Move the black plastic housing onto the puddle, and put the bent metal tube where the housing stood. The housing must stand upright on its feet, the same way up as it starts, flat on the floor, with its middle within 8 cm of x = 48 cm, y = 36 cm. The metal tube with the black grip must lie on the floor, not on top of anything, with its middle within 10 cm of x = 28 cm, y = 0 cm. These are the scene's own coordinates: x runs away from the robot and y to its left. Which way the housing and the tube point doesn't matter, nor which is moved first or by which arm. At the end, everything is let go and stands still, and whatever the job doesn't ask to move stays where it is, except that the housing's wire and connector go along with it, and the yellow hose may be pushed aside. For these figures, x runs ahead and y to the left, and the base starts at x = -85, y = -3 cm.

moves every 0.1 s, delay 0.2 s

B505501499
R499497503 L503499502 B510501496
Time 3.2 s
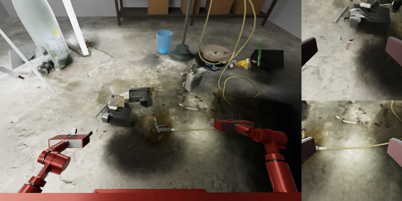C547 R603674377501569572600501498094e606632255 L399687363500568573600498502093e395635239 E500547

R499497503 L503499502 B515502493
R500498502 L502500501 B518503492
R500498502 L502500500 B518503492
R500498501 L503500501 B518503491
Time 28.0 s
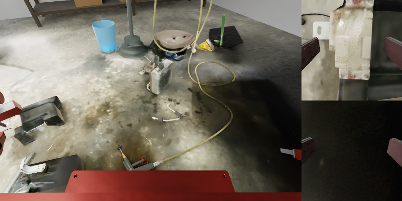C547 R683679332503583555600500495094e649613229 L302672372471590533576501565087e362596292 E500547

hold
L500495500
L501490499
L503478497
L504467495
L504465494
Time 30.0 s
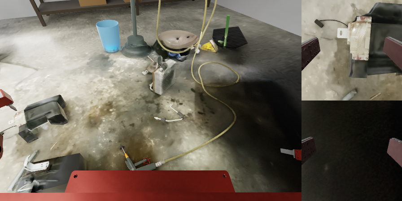C547 R683679332503583555600500495094e649613229 L305651369471590533576500565087e362598289 E500547

B501509520
B501509519
B502509519
B502509519
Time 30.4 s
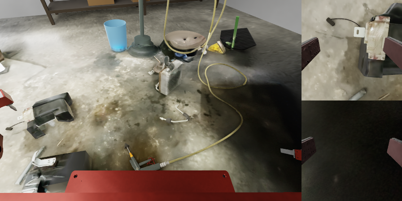C547 R683679332503583555600500495094e649613229 L305651369471590533576500565087e362598289 E500547

B502509520
B501508520
B501508520
B501508519
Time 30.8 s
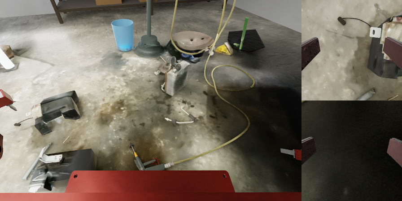C547 R683679332503583555600500495094e649613229 L305651369471590533576500565087e362598289 E500547

B501509519
B501509519
B501509520
B502509520
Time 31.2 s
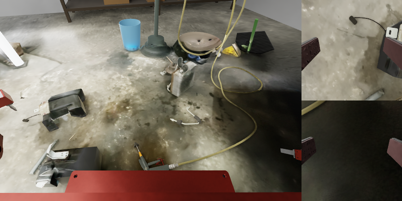C547 R683679332503583555600500495094e649613229 L305651369471590533576500565087e362598289 E500547

B502508520
B502508520
B501508519
B501509519
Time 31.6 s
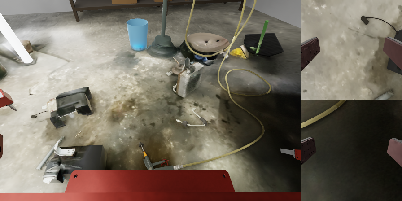C547 R683679332503583555600500495094e649613229 L305651369471590533576500565087e362598289 E500547

B501509519
B502509519
B502509520
B502508520
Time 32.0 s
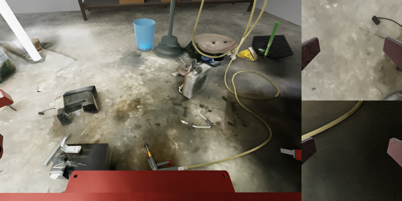C547 R683679332503583555600500495094e649613229 L305651369471590533576500565087e362598289 E500547

B501508520
B501508520
B501509520
B502509519
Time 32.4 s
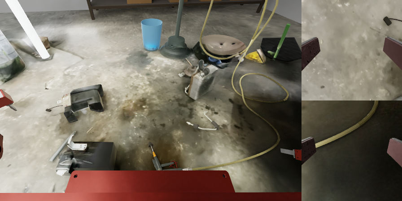C547 R683679332503583555600500495094e649613229 L305651369471590533576500565087e362598289 E500547

B502509519
B502508519
B501508519
B501508520
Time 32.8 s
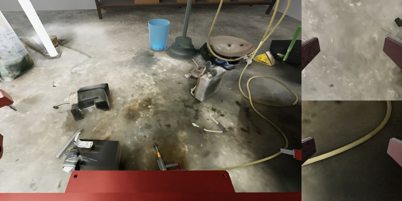C547 R683679332503583555600500495094e649613229 L305651369471590533576500565087e362598289 E500547

B501508520
B502509520
B502509520
B502509519
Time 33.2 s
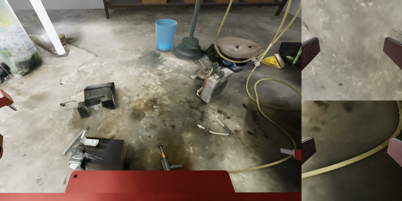C547 R683679332503583555600500495094e649613229 L305651369471590533576500565087e362598289 E500547

B502508519
B501508519
B501508520
B501508520
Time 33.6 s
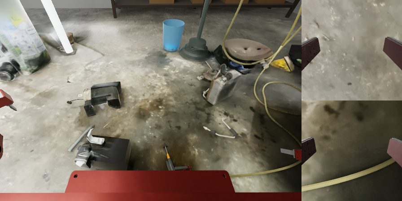C547 R683679332503583555600500495094e649613229 L305651369471590533576500565087e362598289 E500547

B502508520
B502508520
B502509519
B502509519
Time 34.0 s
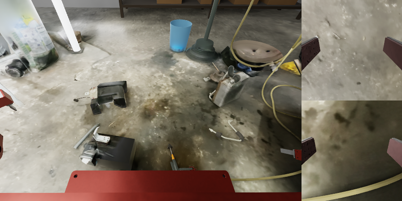C547 R683679332503583555600500495094e649613229 L305651369471590533576500565087e362598289 E500547

B501509519
B501508520
B501508520
B501508520
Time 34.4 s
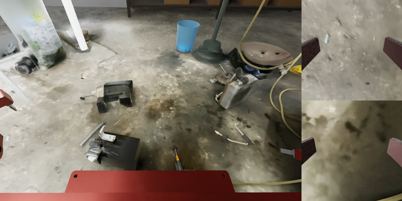C547 R683679332503583555600500495094e649613229 L305651369471590533576500565087e362598289 E500547

B502508520
B502508520
B502508519
B501509519
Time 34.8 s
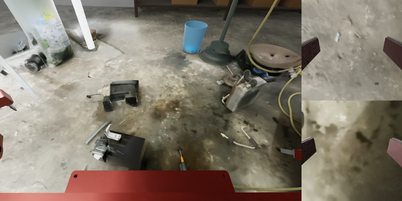C547 R683679332503583555600500495094e649613229 L305651369471590533576500565087e362598289 E500547

B501509519
B501509520
B501508520
B501508520
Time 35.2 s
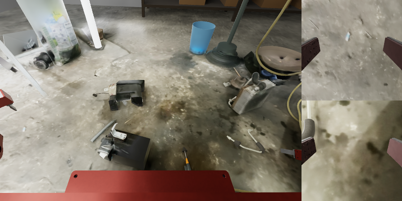C547 R683679332503583555600500495094e649613229 L305651369471590533576500565087e362598289 E500547

B501508520
B501508519
B501508519
B501509519
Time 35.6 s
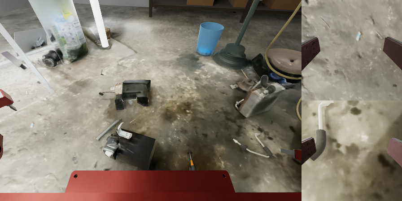C547 R683679332503583555600500495094e649613229 L305651369471590533576500565087e362598289 E500547

B500509520
B500509520
B500508520
B500508520
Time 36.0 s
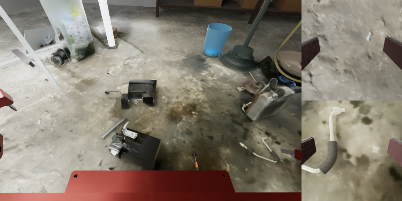C547 R683679332503583555600500495094e649613229 L305651369471590533576500565087e362598289 E500547

B500508519
B500509519
B500507513
B500505508
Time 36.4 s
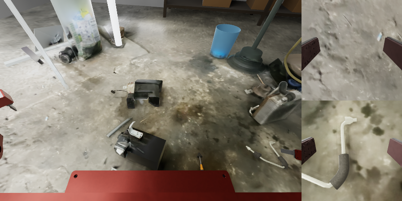C547 R683679332503583555600500495094e649613229 L305651369471590533576500565087e362598289 E500547

hold
hold
hold
hold
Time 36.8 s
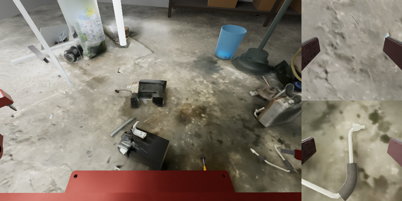C547 R683679332503583555600500495094e649613229 L305651369471590533576500565087e362598289 E500547

hold
R500505500500499500460
R500509501500499500460
R498518503500497500471
R497526505500494500488
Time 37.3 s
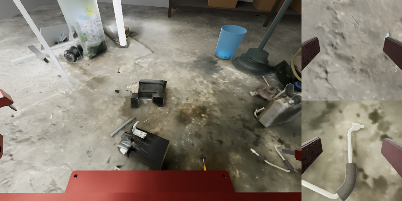C547 R683681332503583555600500496060e648613231 L305651369471590533576500565087e362598289 E500547

R498528505500494501495
R499526505500496501500
R498521505
R499516505
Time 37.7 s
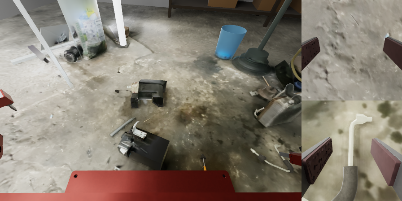C547 R682692333498584555600500504049e646616236 L305651369471590533576500565087e362598289 E500547

R499512504
R499508502
R500504501
hold
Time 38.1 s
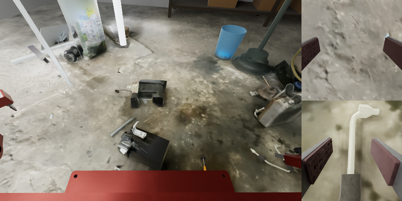C547 R682698334497583555600500504049e645617240 L305651369471590533576500565087e362598289 E500547

hold
hold
hold
R500500500500500500460
R500501500500500499460
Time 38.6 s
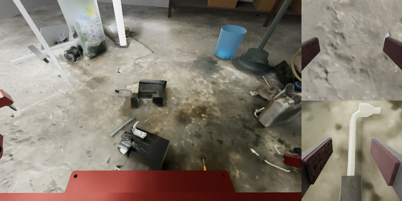C547 R682698335497583555600501504049e644617240 L305651369471590533576500565087e362598289 E500547

R500501500500500500468
R500500500500500500486
R500500500500500500492
R500501499500500500492
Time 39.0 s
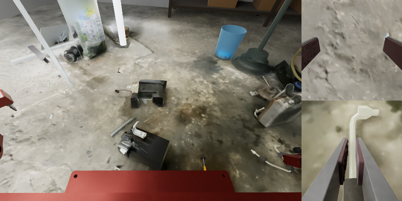C547 R682698335498583556600500504009e644617240 L305651369471590533576500565087e362598289 E500547

R500501500500500500492
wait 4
R500495500
R500489500
R499478501
R497468501
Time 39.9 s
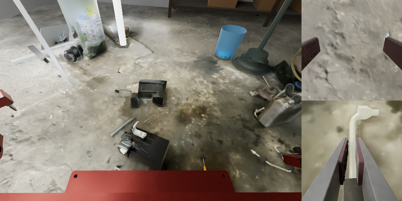C547 R681694335497583555600500505009e645616238 L305651369471590533576500565087e362598289 E500547

R479470510
R461474520
R449487526500501500492
R445498529500502499492
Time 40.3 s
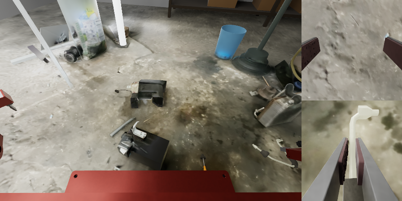C547 R673682340498583555600500504009e645617237 L305651369471590533576500565087e362598289 E500547

R441501529500503500492
R442500530500504500492
R442500530500504500492
R442500530500504500492
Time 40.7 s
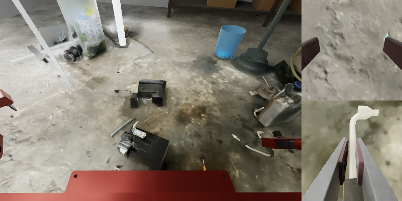C547 R646682354502584555600500497009e633624245 L305651369471590533576500565087e362598289 E500547

R442500531500504500492
R442499531501505500492
R442499530501505500492
R440500530500504500492
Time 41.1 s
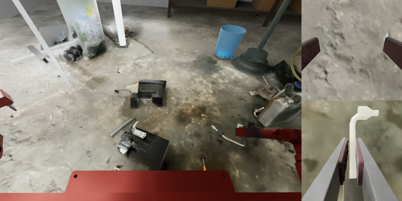C547 R624682365506583555600500490009e620628256 L305651369471590533576500565087e362598289 E500547

R440499531
R441498531500502500492
R451509526
R460520521
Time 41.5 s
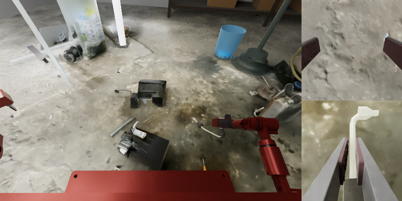C547 R596683379508584554599500485009e601627269 L305651369471590533576500565087e362598289 E500547

R477525512
R491527504
R497521502
R499516500
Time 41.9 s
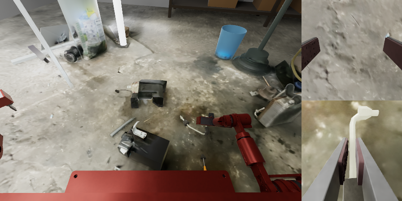C547 R587693383508584554599500485009e594626275 L305651369471590533576500565087e362598289 E500547

R500511500
R500508500
R500504500
hold
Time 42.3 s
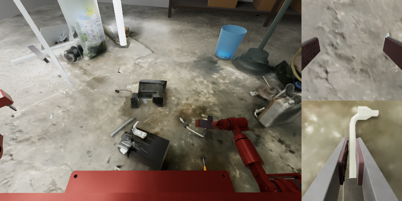C547 R588698384509583554599500485009e594625275 L305651369471590533576500565087e362598289 E500547

hold
hold
R500501500500500500540
R500501500500500500540
R500500500500500500526
